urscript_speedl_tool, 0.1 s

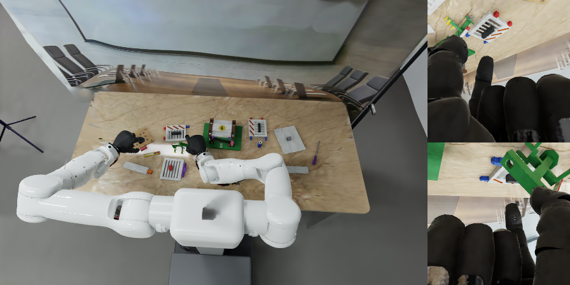R -151 1216 638, -77 58 27, -10 31 -95, 24, tips 8 -129 187, 11 -163 188, -3 -130 114, 11 -124 105, 25 -126 96. L -366 1099 565, 44 90 5, 23 -17 96, 24, tips -14 140 200, -13 162 187, -25 138 99, -4 131 97, 12 130 94. Camera 1308, -1 88 47, 100 1 0

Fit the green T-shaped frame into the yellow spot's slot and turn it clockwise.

speedl(in_tool([0.032, 0.010, 0.062, 0.00, 0.00, 0.00]), a=5) # right
rq_move(187) # right
set_thumb([0.000, 0.000, 0.000]) # right
set_index([0.000, 0.000, 0.000]) # right
set_middle([0.000, 0.000, 0.000]) # right
set_ring([0.000, 0.000, 0.000]) # right
set_little([0.000, 0.000, 0.000]) # right
speedl(in_tool([0.000, 0.000, 0.000, 0.00, 0.00, 0.00]), a=5) # left
rq_move(191) # left
set_thumb([0.000, 0.000, 0.000]) # left
set_index([0.000, 0.000, 0.000]) # left
set_middle([0.000, 0.000, 0.000]) # left
set_ring([0.000, 0.000, 0.000]) # left
set_little([0.000, 0.000, 0.000]) # left
